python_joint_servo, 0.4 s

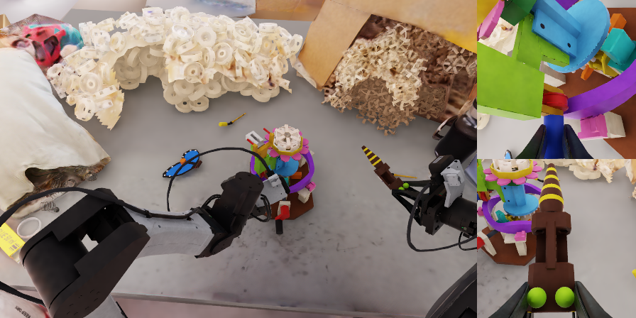R joints -39 93 66 -51 -67 -76, 340 -301 193, 64 67 -38, 72 -69 0, 30. L joints -39 96 40 27 -25 39, 382 12 108, 88 -18 -43, -45 -55 -70, 13. Camera -66 -12 752, 62 8 -78, 13 -99 0
right.servo_j([-0.673, 1.622, 1.160, -0.885, -1.170, -1.327])
right.gripper.move(0.030)
left.servo_j([-0.681, 1.671, 0.705, 0.468, -0.429, 0.673])
left.gripper.move(0.013)

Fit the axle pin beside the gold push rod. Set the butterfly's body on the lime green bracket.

right.gripper.move(0.000)
left.servo_j([-0.487, 1.705, 0.636, 0.692, -0.029, 0.989])
left.gripper.move(0.008)
